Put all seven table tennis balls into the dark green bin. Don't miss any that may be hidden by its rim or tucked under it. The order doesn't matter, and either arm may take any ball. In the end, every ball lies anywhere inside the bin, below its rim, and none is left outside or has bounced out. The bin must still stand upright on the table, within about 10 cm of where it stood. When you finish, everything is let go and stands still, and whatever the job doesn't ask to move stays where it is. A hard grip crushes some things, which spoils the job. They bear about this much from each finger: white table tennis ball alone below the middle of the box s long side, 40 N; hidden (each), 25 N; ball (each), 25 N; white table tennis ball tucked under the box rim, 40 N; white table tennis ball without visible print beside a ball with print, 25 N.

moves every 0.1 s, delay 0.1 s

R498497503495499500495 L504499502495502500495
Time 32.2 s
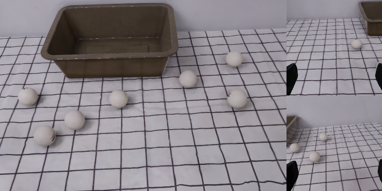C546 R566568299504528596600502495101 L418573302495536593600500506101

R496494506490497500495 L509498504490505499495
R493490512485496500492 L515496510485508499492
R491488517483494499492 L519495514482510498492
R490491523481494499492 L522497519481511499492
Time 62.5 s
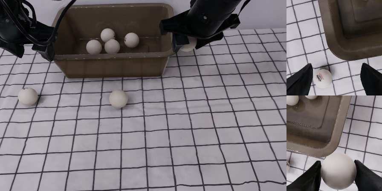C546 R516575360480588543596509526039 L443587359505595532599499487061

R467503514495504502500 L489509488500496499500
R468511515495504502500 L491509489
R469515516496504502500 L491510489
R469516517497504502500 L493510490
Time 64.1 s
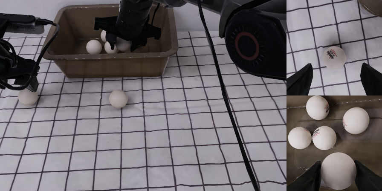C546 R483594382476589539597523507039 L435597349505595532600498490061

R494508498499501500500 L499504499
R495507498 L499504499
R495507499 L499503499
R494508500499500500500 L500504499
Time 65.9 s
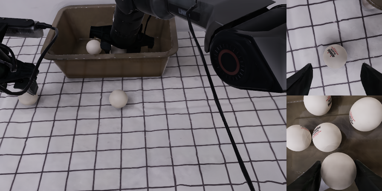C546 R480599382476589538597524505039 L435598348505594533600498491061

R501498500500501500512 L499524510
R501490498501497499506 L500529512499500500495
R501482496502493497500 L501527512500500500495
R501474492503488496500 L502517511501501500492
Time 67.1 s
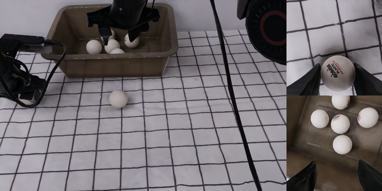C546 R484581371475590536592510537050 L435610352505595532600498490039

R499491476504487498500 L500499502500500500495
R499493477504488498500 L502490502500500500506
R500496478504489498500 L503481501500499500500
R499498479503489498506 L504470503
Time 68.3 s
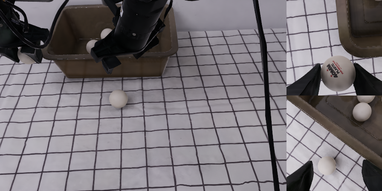C546 R487581349473590534576498565062 L442583361504594535600498496039

R499509487502497501500 L528486521500498500500
R499509490 L529500522500498501500
R499509491 L529509522500498501500
R499510493 L528515522500497501500
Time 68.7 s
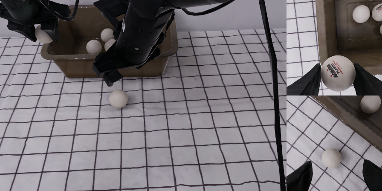C546 R487584345472590534574498567062 L452581369503593536600498498039

R500510494 L527518521
R500511495 L525522520500498500500
R499510496 L524524519501498500500
R499510497 L521527517
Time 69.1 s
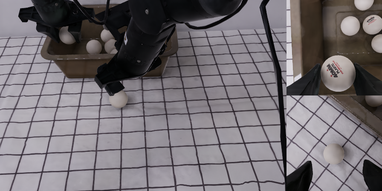C546 R488588342472590534574497567062 L460589376501593536600498501039

R499510498 L520527516502498500500
R499508499 L515518512
R499507500 L512515510
R499508500 L510513509502499500500
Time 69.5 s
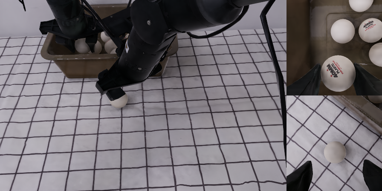C546 R488590342471589535574497567062 L464598380500593536600499504039

R499509499 L509512508
R499509499 L509512507
R499509499 L507508505
R499508499 L506506505502500499500
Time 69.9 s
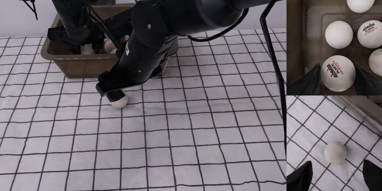C546 R488591342471589535574497567062 L466603382499593536600499505039

R499508499 L506505504
R500507500 L506505504
R500508500 L506505504
R500508500 L506505503
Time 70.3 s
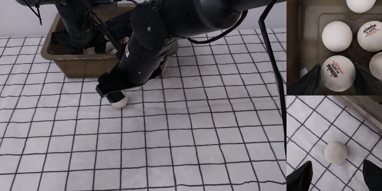C546 R488591342471589535574497567062 L467605382499593537600499506039

R500507500 L506502503
R500506500 L505500502
R500506500 L504498502
R500506500 L504497502
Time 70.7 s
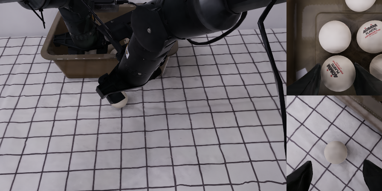C546 R488592342471589535574497567062 L467607383499593537600499506039

R500506500 L503497501
R500505499 L503497501
R500503500 L503498501
L502498500
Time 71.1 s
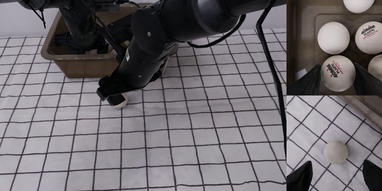C546 R488593341471589535574497567062 L468606383499593538600499505039

hold
hold
hold
hold
R494510505 L500499500500499500514
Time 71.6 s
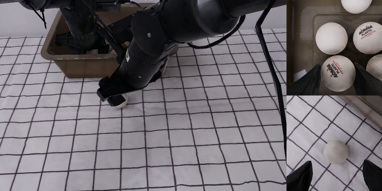C546 R488593341471589535574497567062 L468606383499593538600499505039

R487521510 L500498500501499500511
R485525513500500500495 L498491498501500500506
R485522514500500501495 L496484496501501500500
R489512512501500501492 L493477492501503500500
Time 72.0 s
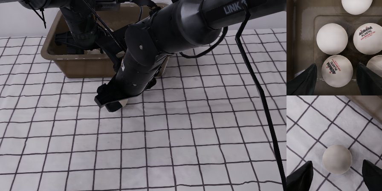C546 R485602344472590534574498567058 L468604383499592539600498505050

R492505509501500501492 L490474490501503500500
R494500506501500501492 L488474488500503500500
R496497504501500501492 L486476487500503500500
R497496503501500501492 L484479486
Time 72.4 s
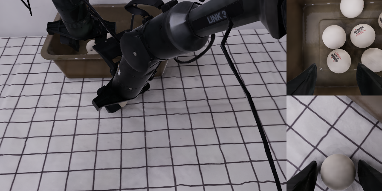C546 R483604346472590534574498567047 L466595380501591542600498501050

R497496503501500501492 L483481485499502500500
R497496503501500501492 L483484485499502500500
R497496503501500501492 L483485484499503500500
R498497502501500501492 L483487484
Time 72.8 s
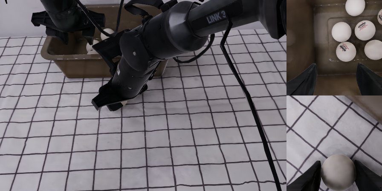C546 R483604346472590534574498567039 L462588376502591542600498498050

R499498501500500501495 L484488485500502500500
R501490498500501500495 L484489485501502500500
R504482496501502499506 L484490486
R508471495501503499500 L485492486501502499507
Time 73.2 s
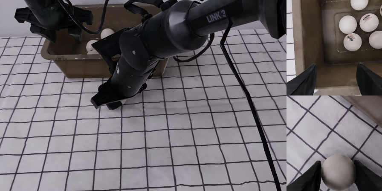C546 R483602346472589535574497567039 L457583371503590543600499496050

R511463494501503498500 L485493487500502499507
R513462497500503497500 L486494487500502499506
R515463499500503496500 L486494487
R514464507500504497500 L486495487500502499500
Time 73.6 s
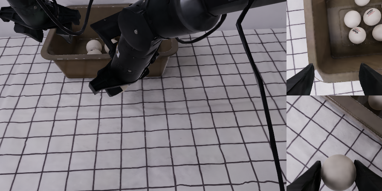C546 R485591346474589537576495564039 L453581367504590543600498494058

R514464514501504497500 L486495487
R513469524501504497500 L487497487500502499505
R515474531501504497500 L487497488501501499505
R514483536500504496500 L488498488501501500500
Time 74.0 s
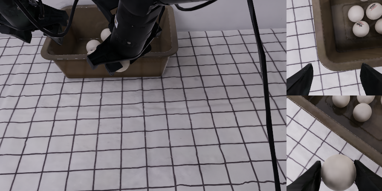C546 R486579353476588541579493561039 L449579363506590544600498492062

R513492537499504495500 L488498489500501500500
R512500537499503495500 L488499489
R511503537499503496500 L488499489500502499500
R511505537499503496500 L489500489
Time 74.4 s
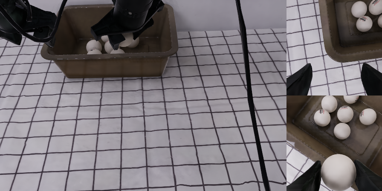C546 R488577366480588542581490558039 L446577360506589545600498490062

R511507537499503496500 L489500490
R511513535499503496500 L490500491
R511518533500503496500 L490500491500501499500
R512526528500504496500 L490501491
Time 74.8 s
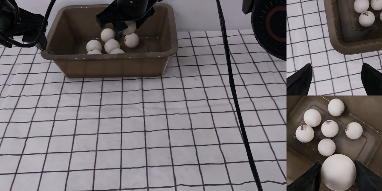C546 R489580378483588544583488555039 L443577357507589545599498489062

R512529523500504496500 L491501491
R511522515499503497500 L493502493
R510519511499502497500 L494502494500501500500
R509517508500502498500 L495502495
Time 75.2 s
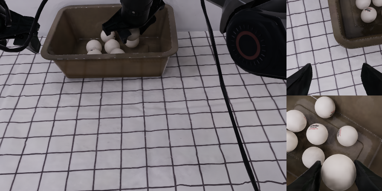C546 R490589384487589544583486553039 L441577355508589545599498488062

R509516506500503498500 L495501495
R509515506501503498500 L495501496
R509513505 L496501497
R508513503 L496502497
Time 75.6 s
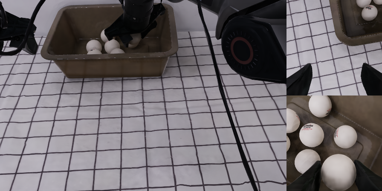C546 R491593385489588545584484552039 L440576354508589546599498487062

R508513502 L497502497
R508512501 L497502497
R508513501 L497502497
R508513502499503499500 L497502497
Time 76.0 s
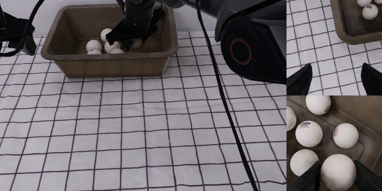C546 R491596385489588545584484552039 L439576353508589546599498487062

R508509502 L497502498
R508506502 L497502498
R507503501 L498502498
R507502501 L498502499
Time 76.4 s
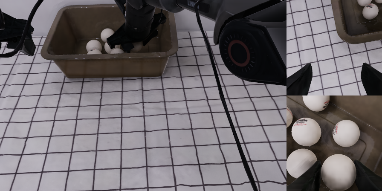C546 R491597385489589545585484551039 L439577353508589545599498487062

R507502502 L499501499
R507502501
R506502501
R504501501
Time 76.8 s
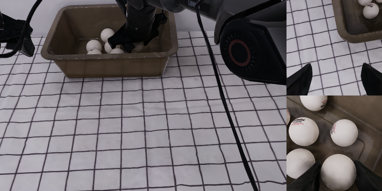C546 R493598385491589545585484550039 L439577353508589545599497487062

hold
hold
hold
hold
R500499500500500500514
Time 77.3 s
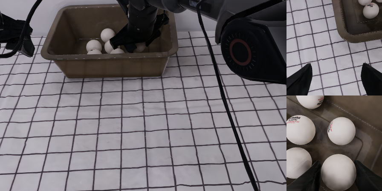C546 R493598385491589545585484550039 L439577353508589545599497487062

R500498500501500500512
R500489498501500500506
R501480497
R504470492
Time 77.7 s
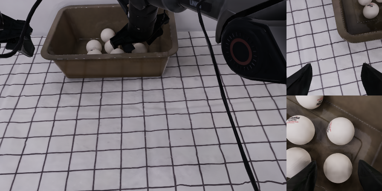C546 R493596386491589545585483550050 L439577353508589545599497487062

R506465486
R509465480
R510468476
R511473473498499499505
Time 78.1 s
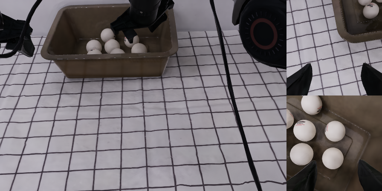C546 R496584381491588546586483549050 L439577353508589545599497487062

R512475472499499499505
R513476470499499499510
R513477469499499500508
R513477470500499500506
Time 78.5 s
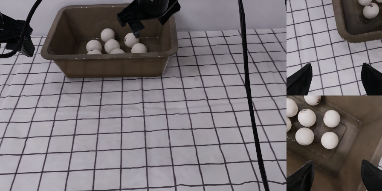C546 R502575373492589545585483549061 L439577353508589545599497487062

R512478469
R508485476
R503492483
R500497488
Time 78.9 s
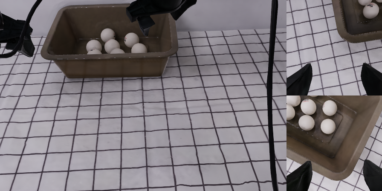C546 R506569365492589546586483549063 L439577353508589545599497487062

R500499489
R500499490
R499499493
R497499496
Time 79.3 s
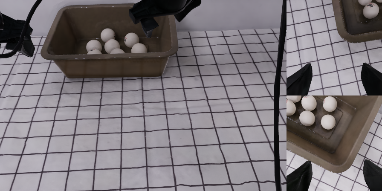C546 R507569363492589545586483549063 L439577353508589545599497487062

R496500497
R496500497
R496500497
R496500497
R497500498
R498500499
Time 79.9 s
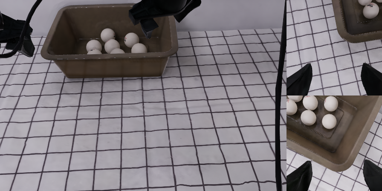C546 R506569362491589546585483550063 L439577353508589545599497487062

hold
hold
hold
hold
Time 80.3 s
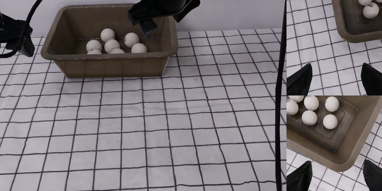C546 R506569362491589546585483550063 L439577353508589545599497487062

hold
hold
hold
hold
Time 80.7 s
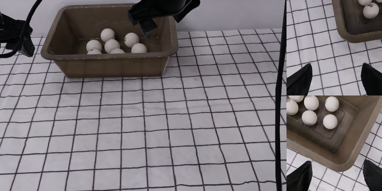C546 R506569362491589546585483550063 L439577353508589545599497487062

hold
hold
hold
hold
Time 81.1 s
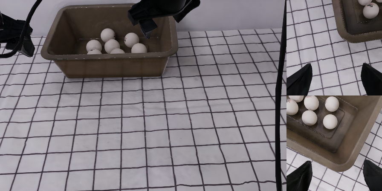C546 R506569362491589546585483550063 L439577353508589545599497487062

done
